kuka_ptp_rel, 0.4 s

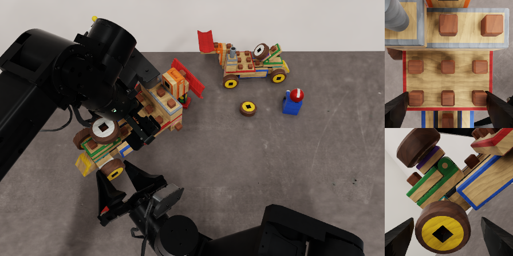R joints 66 119 51 82 26 33, 289 135 195, 76 61 21, 59 -52 -62, 69. L joints -32 106 119 -76 -2 22, 371 92 259, 38 -20 -90, -76 -63 -18, 77. Camera 19 -5 714, 58 -3 -81, -4 -100 0

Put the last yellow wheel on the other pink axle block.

R: PTP_REL {A1 -1.68, A2 -14.32, A3 -12.46, A4 -13.51, A5 1.77, A6 1.80}
R: GRIP(69.7)
L: PTP_REL {A1 -0.12, A2 0.03, A3 0.30, A4 0.00, A5 -0.31, A6 -0.03}
L: GRIP(64.1)
